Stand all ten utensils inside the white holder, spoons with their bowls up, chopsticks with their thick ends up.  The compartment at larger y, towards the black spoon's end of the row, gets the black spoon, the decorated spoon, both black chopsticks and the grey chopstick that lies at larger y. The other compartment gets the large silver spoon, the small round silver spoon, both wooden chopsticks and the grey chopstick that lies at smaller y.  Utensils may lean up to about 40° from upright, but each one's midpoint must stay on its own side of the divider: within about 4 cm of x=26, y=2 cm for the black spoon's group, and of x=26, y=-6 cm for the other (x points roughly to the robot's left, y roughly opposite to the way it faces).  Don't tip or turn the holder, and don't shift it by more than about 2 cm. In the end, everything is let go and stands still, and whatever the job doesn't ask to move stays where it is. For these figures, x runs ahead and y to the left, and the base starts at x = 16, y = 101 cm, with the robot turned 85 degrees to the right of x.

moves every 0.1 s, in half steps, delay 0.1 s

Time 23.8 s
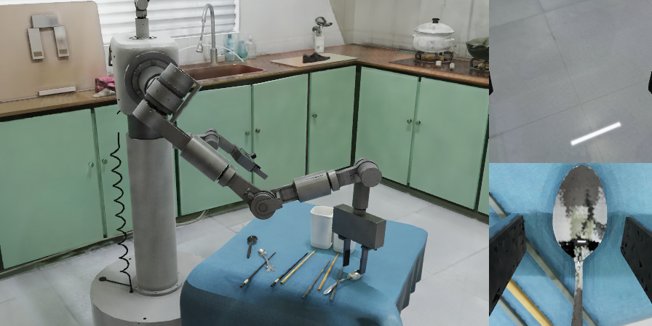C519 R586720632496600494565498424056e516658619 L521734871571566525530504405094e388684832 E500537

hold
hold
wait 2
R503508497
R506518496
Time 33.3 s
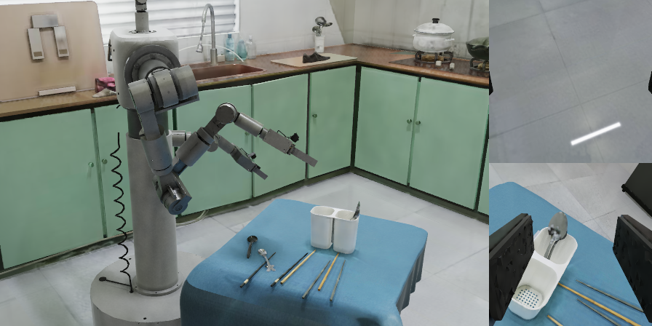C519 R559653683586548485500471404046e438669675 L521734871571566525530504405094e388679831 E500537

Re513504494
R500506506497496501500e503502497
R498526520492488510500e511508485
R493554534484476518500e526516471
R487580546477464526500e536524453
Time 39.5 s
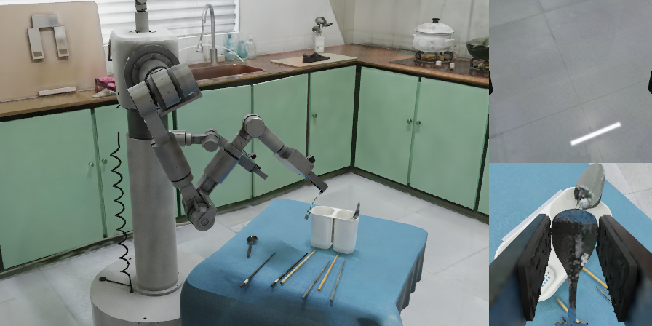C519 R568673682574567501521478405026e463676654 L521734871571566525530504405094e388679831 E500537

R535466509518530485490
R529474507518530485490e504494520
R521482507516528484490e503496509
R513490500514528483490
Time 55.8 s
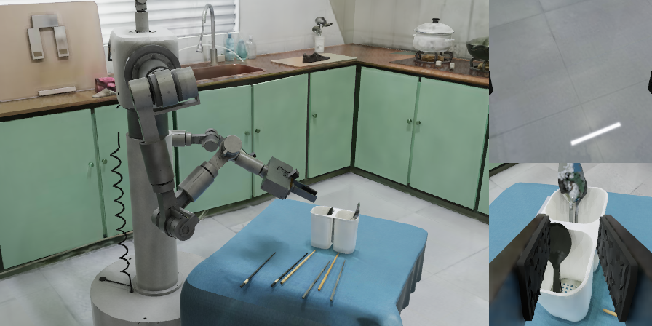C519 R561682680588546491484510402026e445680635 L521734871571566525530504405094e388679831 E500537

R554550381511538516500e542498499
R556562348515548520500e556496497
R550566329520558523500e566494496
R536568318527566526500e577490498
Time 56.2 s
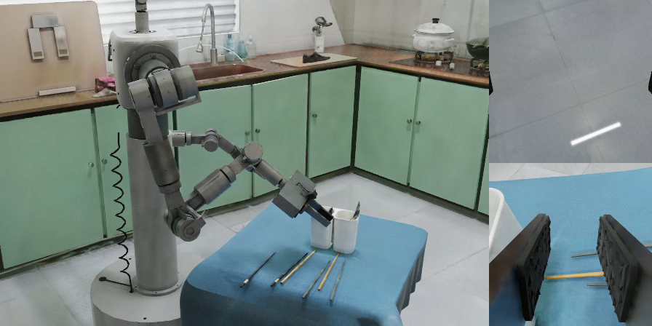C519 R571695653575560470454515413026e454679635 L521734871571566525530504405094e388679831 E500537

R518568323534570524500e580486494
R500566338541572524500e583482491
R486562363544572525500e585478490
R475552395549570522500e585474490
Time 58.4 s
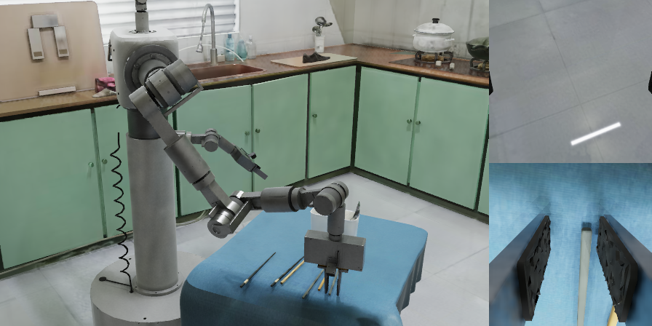C519 R567725607502600506405500531026e496666630 L521734871571566525530504405094e388679831 E500537

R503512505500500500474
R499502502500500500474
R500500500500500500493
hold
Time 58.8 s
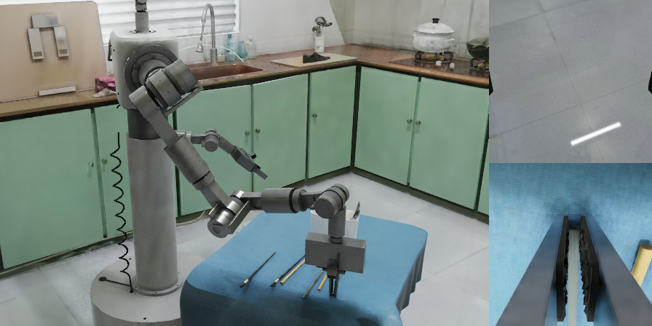C519 R567727608502600506405500531006e496666630 L521734871571566525530504405094e388679831 E500537

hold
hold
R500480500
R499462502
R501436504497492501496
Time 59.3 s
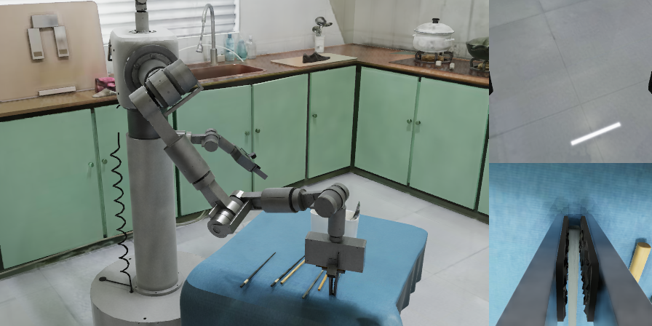C519 R567725608502600506405500531006e497666631 L521734871571566525530504405094e388679831 E500537

R503416509495484503496
R508408513489476503496
R510410520484470503496
R512412527480468502496
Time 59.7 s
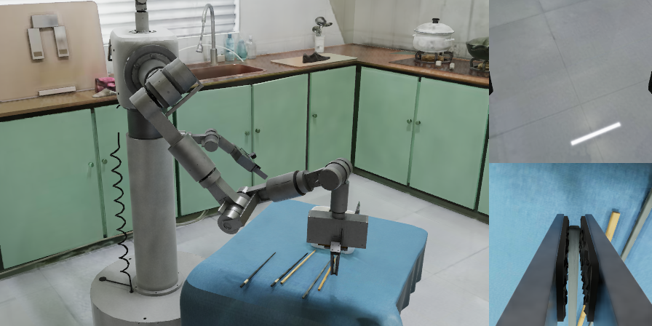C519 R568708611499600501402499517006e502663631 L521734871571566525530504405094e388679831 E500537

R513414532481468500496
R515418538479468500496
R515420543477470499496
R517422550477472499496
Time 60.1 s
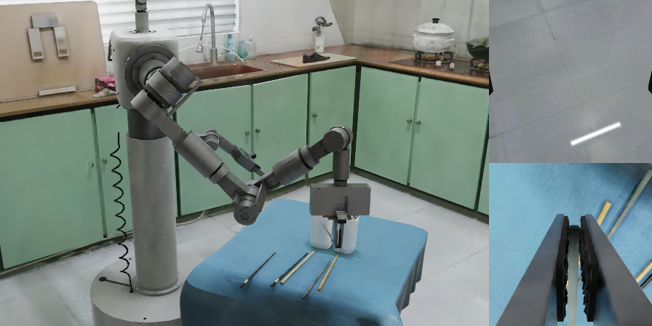C519 R570690618500599485400499494006e509658633 L521734871571566525530504405094e388679831 E500537

R521426553475472498496
R521430557474472496496
R520432561475474494496
R521434564473474491496
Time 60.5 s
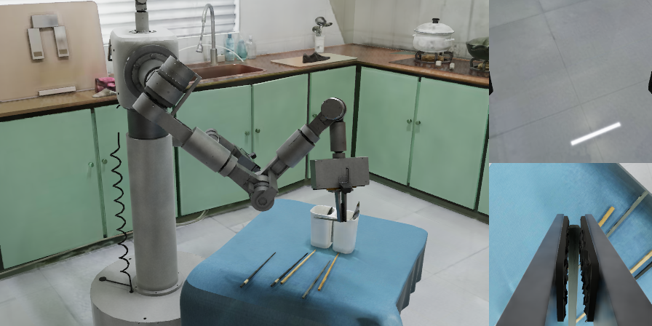C519 R574675629507594467404498473006e515653640 L521734871571566525530504405094e388679831 E500537

R524438567473474491496
R524442569472476489496e506480567
R523442571473478487496e498482571
R524444575473480487496
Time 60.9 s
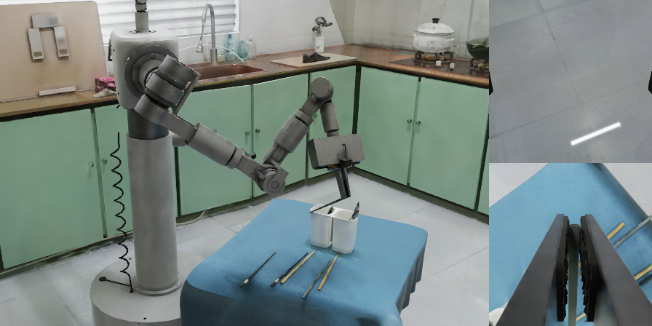C519 R578662643521585451410497457006e518649651 L521734871571566525530504405094e388679831 E500537

R526444574471480486496
R526446574471480484496
R524448575472482482496
R523452571473484481496e480494556
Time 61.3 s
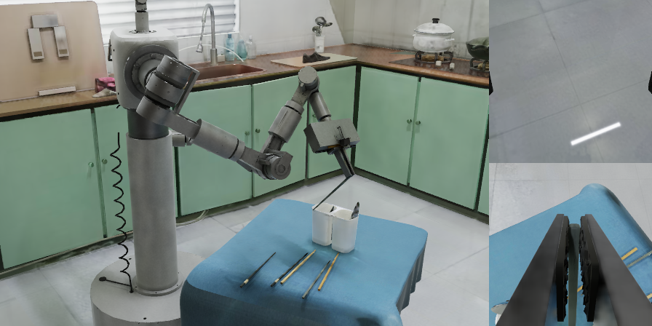C519 R584651658537570439417495444006e517646662 L521734871571566525530504405094e388679831 E500537

R521456564473484481496e473500550
R515466551471484480496
R512472540471486478496
R508484521473486479496
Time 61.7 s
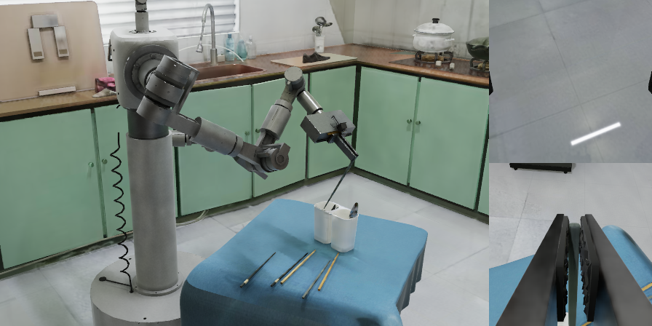C519 R588642670554549432423496436006e513646670 L521734871571566525530504405094e388679831 E500537

R503494505473486479496
R498500499476490482496
R501500498482494486496
R500500500492496493496
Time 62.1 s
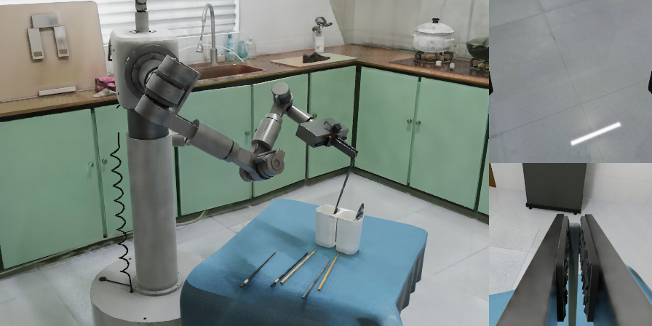C519 R589641672565528430428494431006e509652666 L521734871571566525530504405094e388679831 E500537

Re489506501
Re492502506
hold
hold
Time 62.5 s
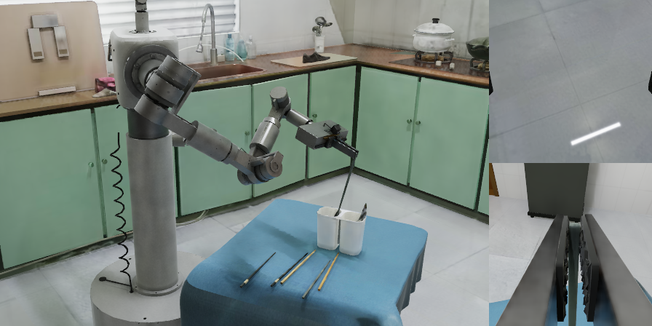C519 R589641672566525430428494430006e507654665 L521734871571566525530504405094e388679831 E500537

hold
R500510500
R500520500
R497524501
R497526501
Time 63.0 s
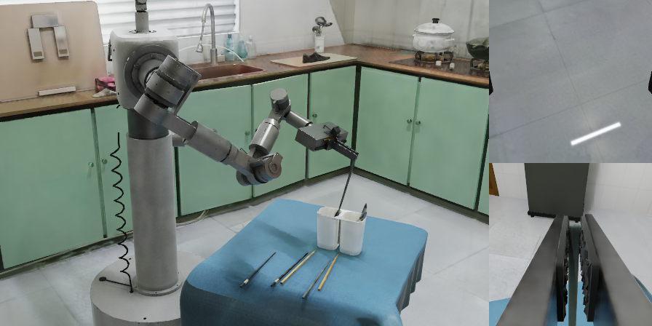C519 R589643672566525430428494430006e506655664 L521734871571566525530504405094e388679831 E500537

R499526502
R500526500
R498526499
R498526499
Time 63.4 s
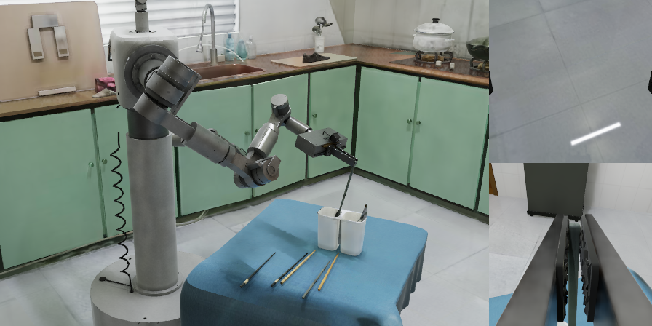C519 R589648672566525429428494431006e504657664 L521734871571566525530504405094e388679831 E500537

R497526501
R499526502
R499526502
R497526501
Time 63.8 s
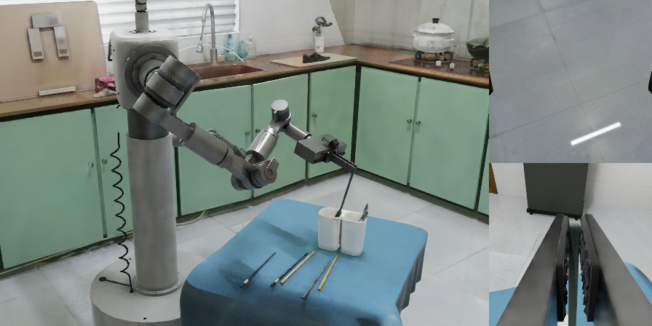C519 R589654672566524429428494431006e502659663 L521734871571566525530504405094e388679831 E500537

R498526499
R498526499
R499526502
R499526502
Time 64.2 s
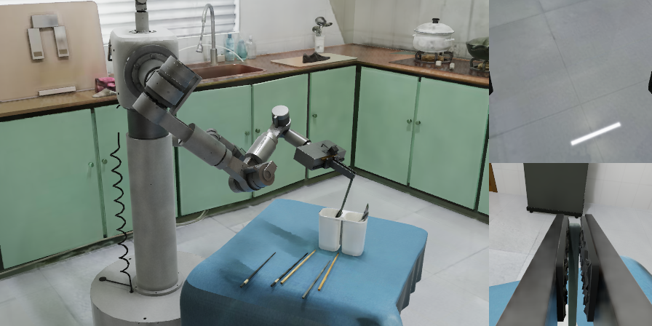C519 R588659672566524429428494431006e501660663 L521734871571566525530504405094e388679831 E500537

R498526499
R498526499
R497526501
R499526502
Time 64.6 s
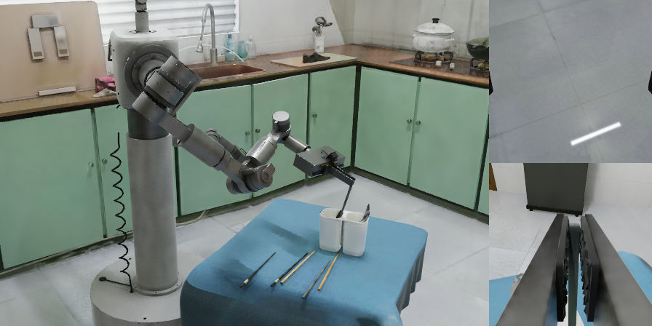C519 R588665672566524429428494431006e499661662 L521734871571566525530504405094e388679831 E500537

R499526502
R498526499
R498514499500500500516
R500502500500500500516
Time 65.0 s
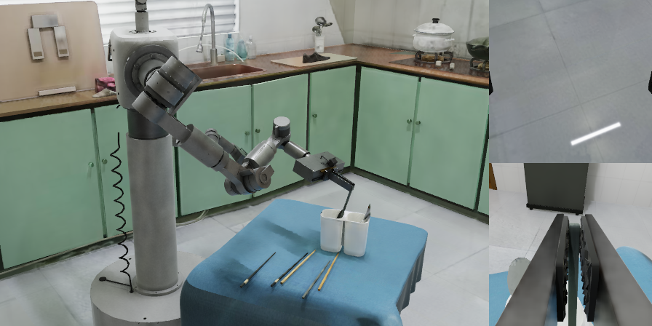C519 R588669672567524429428494430009e497662662 L521734871571566525530504405094e388679831 E500537

R500502500500500500508
hold
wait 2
R487486515
R474472529
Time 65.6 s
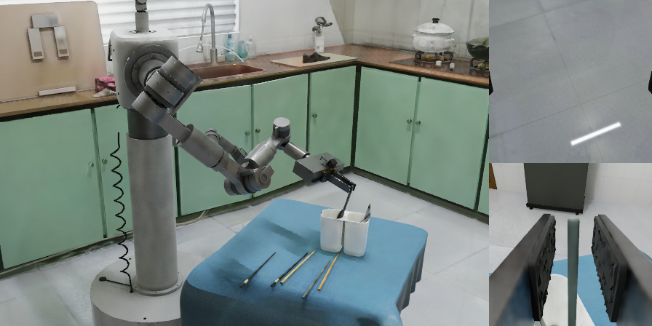C519 R588670673567524430428494430021e497662663 L521734871571566525530504405094e388679831 E500537

R456454517508506502506
R444438497514510502506
R468460494508506501500
R492490498
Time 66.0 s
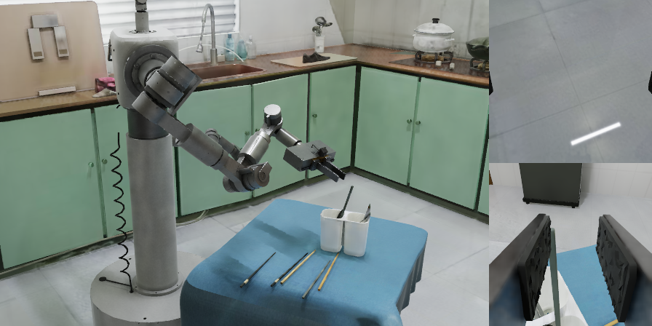C519 R579661675564529429426497433026e496661666 L521734871571566525530504405094e388679831 E500537

hold
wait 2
R501504498504502501500e500500500
R501518485509504505500e499502497
R499538472513508511500e495506490
